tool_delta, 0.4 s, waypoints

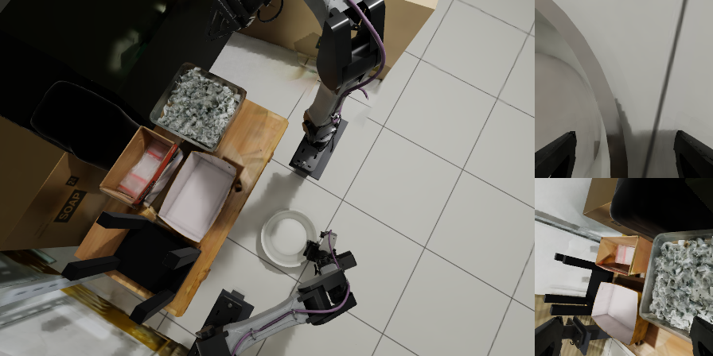R -115 558 424, -76 47 -45, 9 76 65, 80. L 201 1206 -61, -7 90 43, 92 22 -31, 64. Camera 1260, 0 98 18, 100 0 0

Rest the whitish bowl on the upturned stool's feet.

R500500500500500500501 L500500500499500500437
